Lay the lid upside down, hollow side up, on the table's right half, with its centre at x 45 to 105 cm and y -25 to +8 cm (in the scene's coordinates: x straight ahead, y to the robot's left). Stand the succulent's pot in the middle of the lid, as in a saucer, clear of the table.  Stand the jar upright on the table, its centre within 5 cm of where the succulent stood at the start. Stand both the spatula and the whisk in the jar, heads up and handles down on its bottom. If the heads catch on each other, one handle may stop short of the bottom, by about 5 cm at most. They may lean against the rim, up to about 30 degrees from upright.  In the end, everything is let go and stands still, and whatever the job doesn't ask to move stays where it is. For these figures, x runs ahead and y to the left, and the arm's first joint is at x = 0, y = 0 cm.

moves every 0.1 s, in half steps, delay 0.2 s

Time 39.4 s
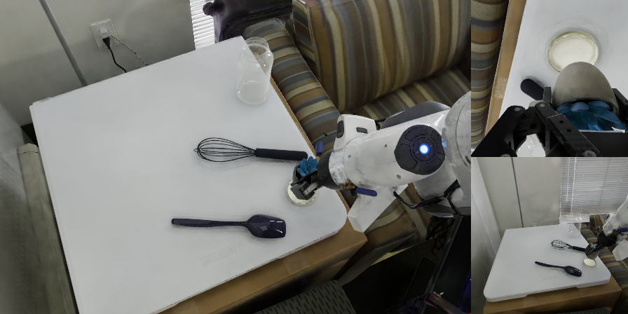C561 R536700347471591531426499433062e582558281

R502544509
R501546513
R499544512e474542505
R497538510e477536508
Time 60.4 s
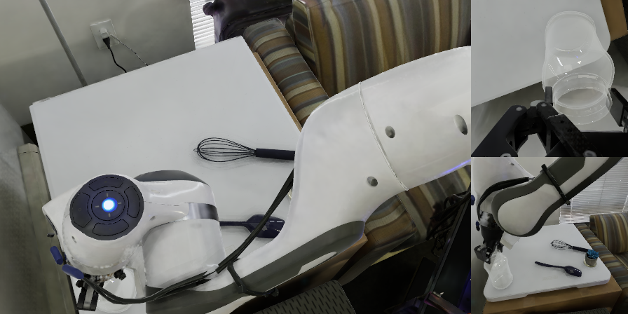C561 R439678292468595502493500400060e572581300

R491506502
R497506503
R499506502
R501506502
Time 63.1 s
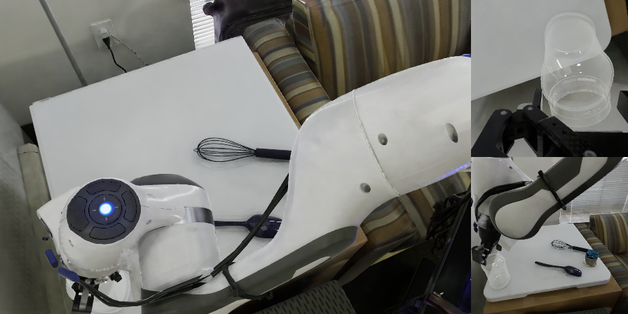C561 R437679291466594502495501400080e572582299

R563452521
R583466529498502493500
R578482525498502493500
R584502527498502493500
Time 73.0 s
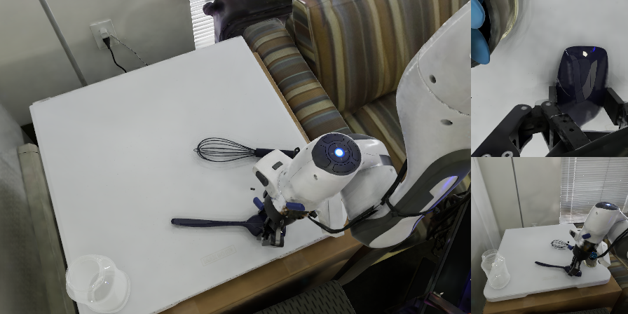C561 R513715326474597502494500400053e588562316

R503376497520474489490
R502356494526466486490
R498346491531460484490
R496346491534456480490
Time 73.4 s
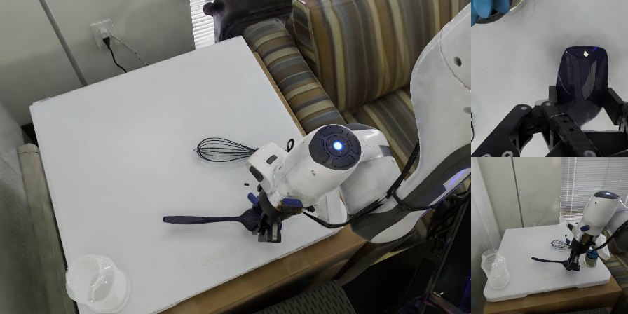C561 R510702326474596506503507400053e593553313

R489352489536454481490
R483358487536454481490
R471368486536452481490
R460374485537452479490
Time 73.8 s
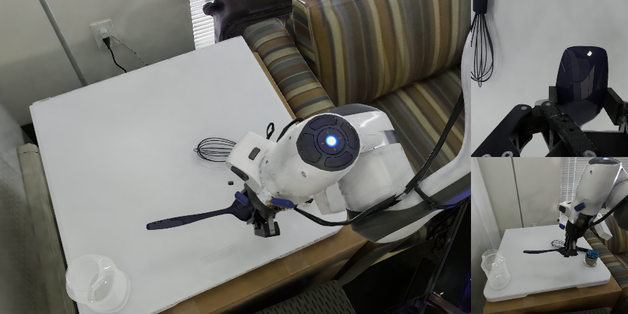C561 R505682324478596517521522405053e602543306

R445380483537452479490
R433384480536452481490
R423390477536452481490
R419394476536454481490
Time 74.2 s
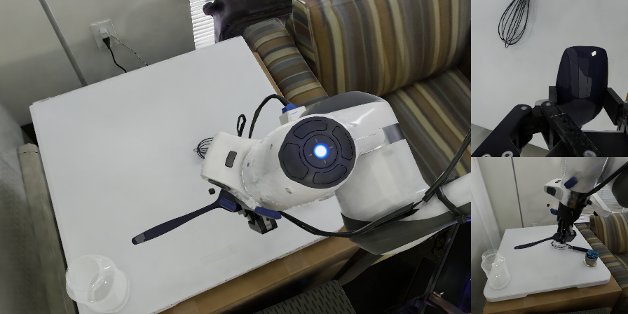C561 R498661322479593531545537419053e608536299

R416402475537454479490
R410406474535454478490
R406414473535454478490
R400424471535454478490
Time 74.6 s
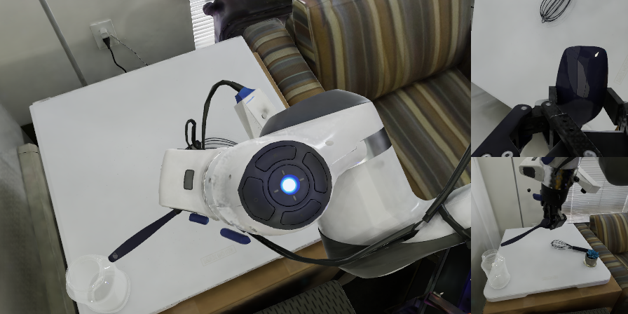C561 R488647319477588542561547436053e608536295

R396436470533454478490
R392444469533454478490
R390452470533454478490
R390456470533456478490
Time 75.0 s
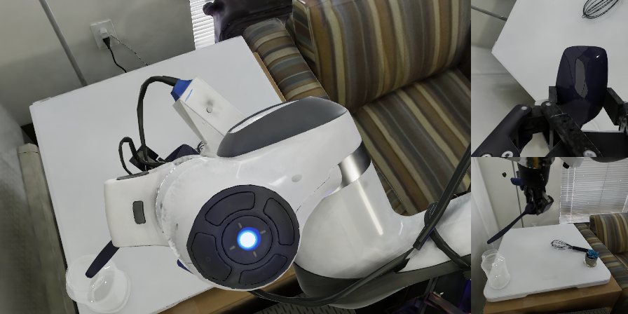C561 R475632316472580552576552461053e604537292

R392462471533456478490
R394466471533456478490
R421482479524470480490
R425486480526470480490
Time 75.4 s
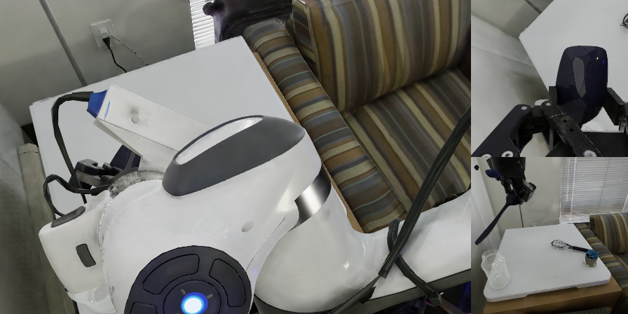C561 R461623312464573559585551488053e598542290

R420486481528466481490
R415486477532460480490
R413488477532458480490
R415494477535458478490
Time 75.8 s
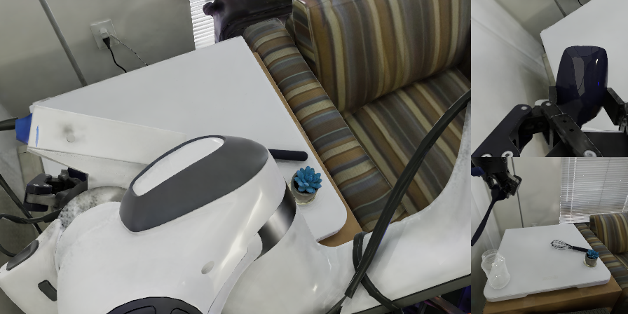C561 R451619309458566562588546510053e592547289

R419498478534458480490
R436506483525468484490
R440512484523466485490
R444512485523466483490
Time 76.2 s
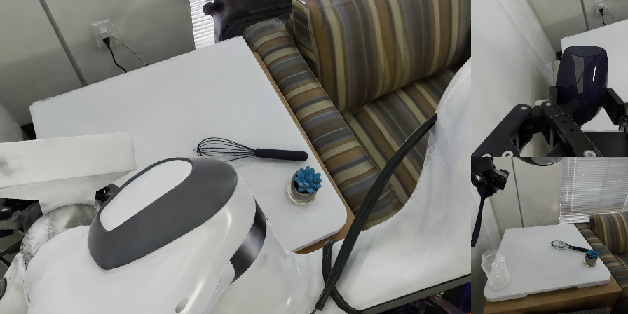C561 R441616306451559564587536534053e588551287

R452512487520470487490
R458516489520470487490
R462518488522470487490
R464520488522470487490
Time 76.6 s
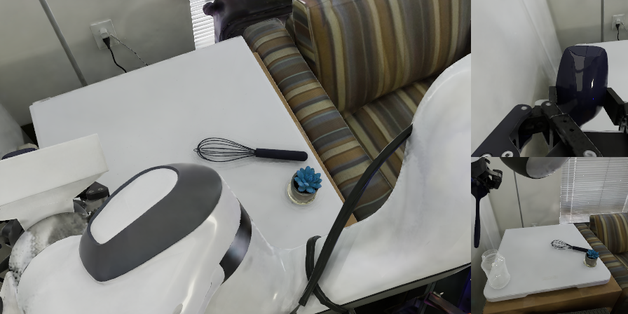C561 R436616305444554563582527550053e585554287

R472520488515478490490
R476522489516478488490
R478522490518476488490
R480522490515478490490
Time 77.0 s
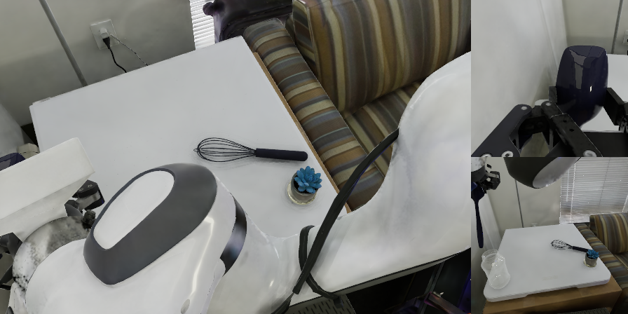C561 R432617304439550561576519562053e584555287

R486522492513482489490e491514510
R490524491511484490490
R494520492506488491490
R496520493502490492490
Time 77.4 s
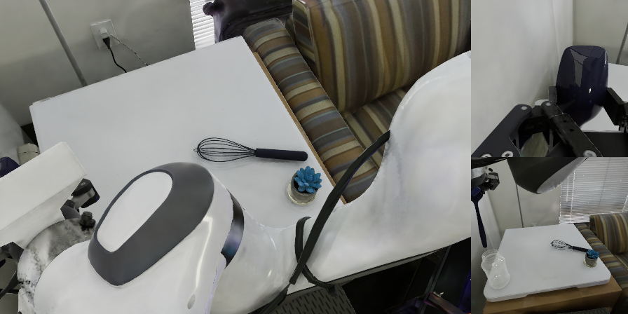C561 R430618304435547559571512569053e584556288

R497518495500494492490
R499516496500494492490
R500516494498496493490
R500516494498496493490
